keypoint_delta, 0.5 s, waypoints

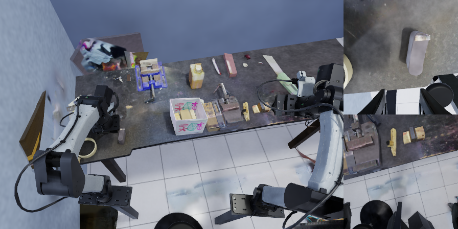R 403 616 391, 1 88 48, 100 3 -7, 98. L -257 809 398, -1 99 10, 99 0 11, 33. Camera 927, 0 86 51, 100 0 0

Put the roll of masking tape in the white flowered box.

R500500500496500501504500500 L407532464497501502506500509
